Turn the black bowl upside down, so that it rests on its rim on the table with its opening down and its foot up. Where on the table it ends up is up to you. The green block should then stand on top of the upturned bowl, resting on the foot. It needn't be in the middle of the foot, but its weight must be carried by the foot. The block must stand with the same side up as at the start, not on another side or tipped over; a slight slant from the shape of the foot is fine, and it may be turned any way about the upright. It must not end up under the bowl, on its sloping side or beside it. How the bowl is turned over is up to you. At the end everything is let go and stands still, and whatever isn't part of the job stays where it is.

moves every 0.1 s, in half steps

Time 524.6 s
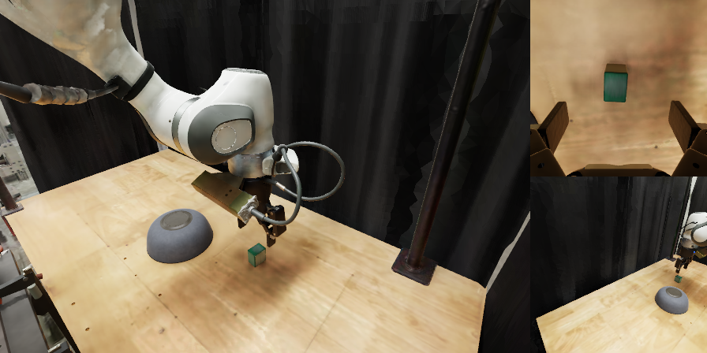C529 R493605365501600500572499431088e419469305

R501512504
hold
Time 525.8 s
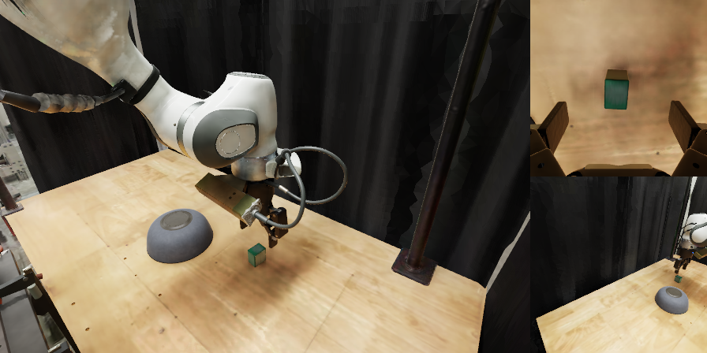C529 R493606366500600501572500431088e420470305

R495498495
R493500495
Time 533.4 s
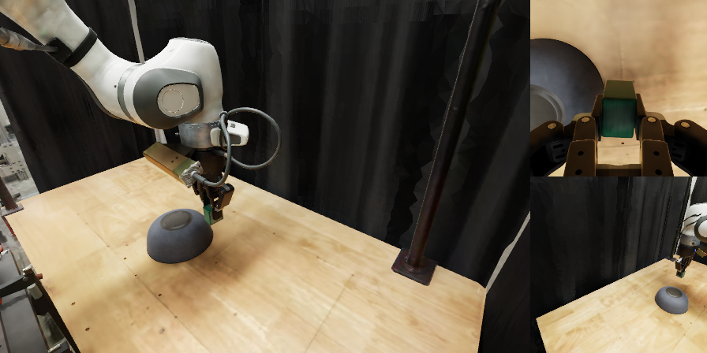C529 R467594375498600498572499431028e404457306

R426492540505502497490
R417492542507502497490
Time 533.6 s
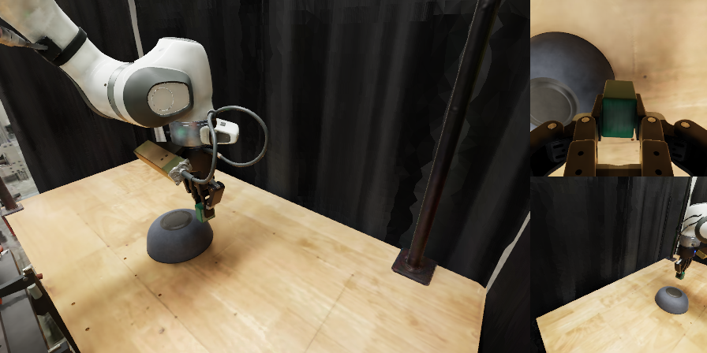C529 R461593377498600497572499431028e402455307

R435494537507502497490
R433494537507502497490
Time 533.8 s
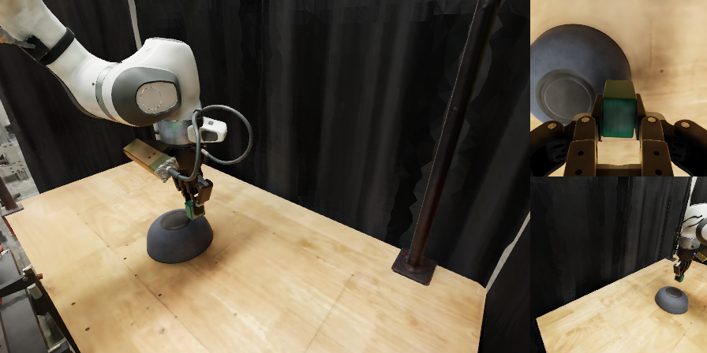C529 R455593379499600497573499431028e400454308

R433496537507502497490
R428498540507502497490
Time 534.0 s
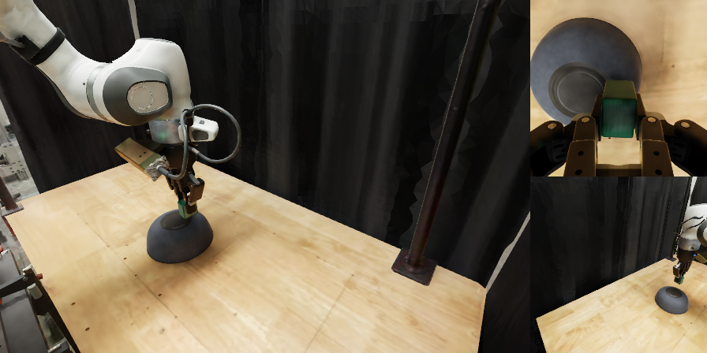C529 R450594381499600498573499431028e398453309

R437496538507502497490
R452508532505502497490
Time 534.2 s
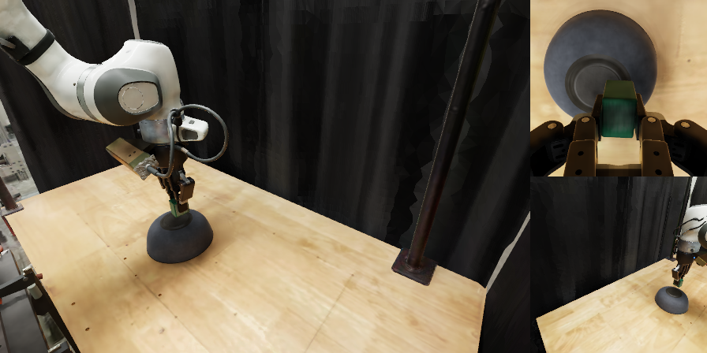C529 R445594382499600497573499431028e396453309

R469516525505502497490
R482524521507502497490
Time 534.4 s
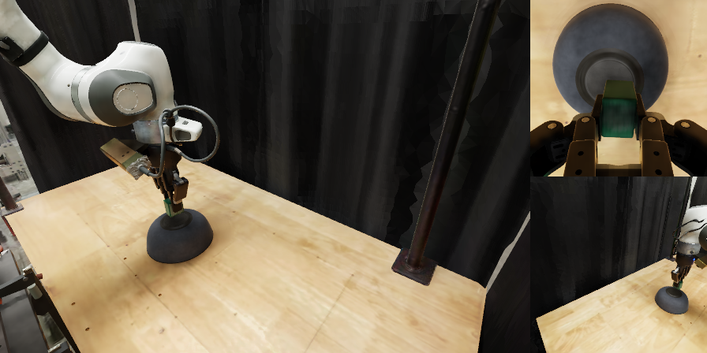C529 R442595383499600497572499431028e396452310

R493526519507502497490
R499528520507500497490
